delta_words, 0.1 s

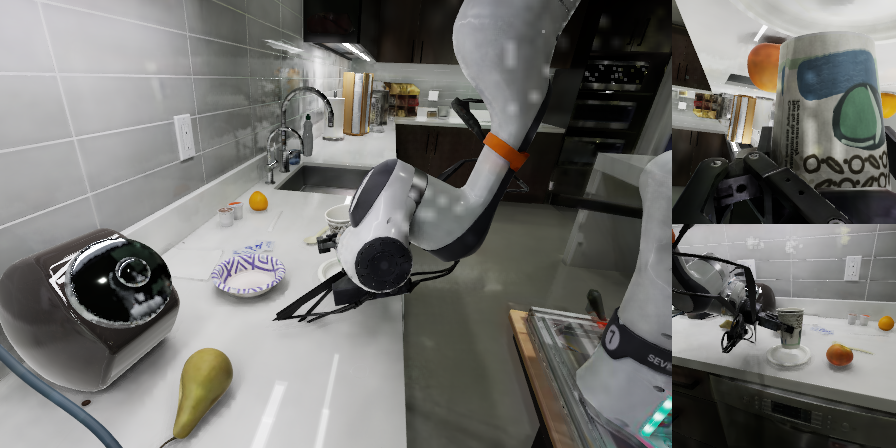R 38 319 668, -7 34 94, -98 17 -14, 77. Camera 422, 1 40 92, 100 -4 0

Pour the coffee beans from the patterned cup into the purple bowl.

R left 33 up 8 near 9 tipaway 1 ccw 4 tipright 11 close 1
